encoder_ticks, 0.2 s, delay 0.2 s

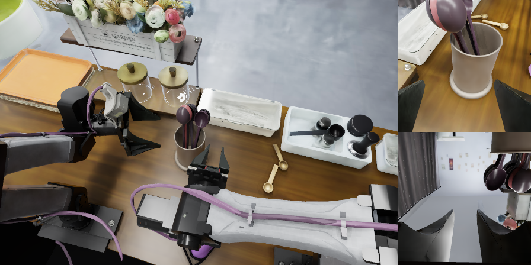R joints 89 98 71 -64 61 -90, 172 -14 200, 87 -2 -48, 2 100 -1, 29. L joints 2 71 14 42 74 13, 240 159 133, 31 -95 -7, -95 -31 2, 87. Camera -74 -32 694, 51 11 -85, 22 -98 0
3057,3159,2856,1323,2744,1024,29,2071,2851,2210,2522,2887,2196,87

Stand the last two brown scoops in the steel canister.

done
